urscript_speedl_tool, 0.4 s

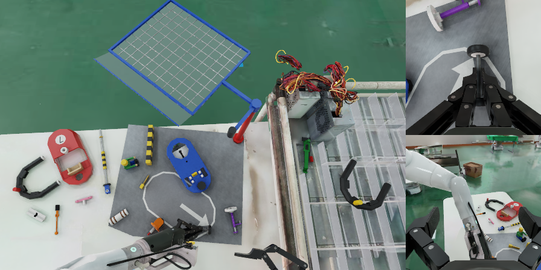R 60 469 -99, -98 12 16, 15 -2 99, 100. L 22 897 -15, 66 72 23, -9 38 -92, 6. Camera 918, 4 94 34, 100 -4 0

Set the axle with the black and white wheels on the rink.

speedl(in_tool([0.000, 0.000, 0.000, 0.00, 0.00, 0.00]), a=5) # right
rq_move(0) # right
speedl(in_tool([0.018, -0.013, -0.021, 0.00, 0.00, -0.01]), a=5) # left
rq_move(255) # left
